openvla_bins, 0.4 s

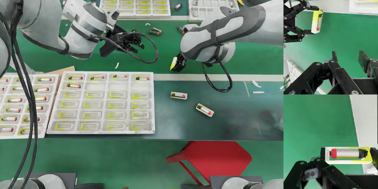R 169 -152 819, -32 32 89, -34 84 -42, 76. L -13 -218 772, 72 27 64, -70 29 65, 42. Camera 714, 0 -45 -89

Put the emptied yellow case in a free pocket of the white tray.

98 116 145 143 71 130 105 146 127 143 120 141 126 120
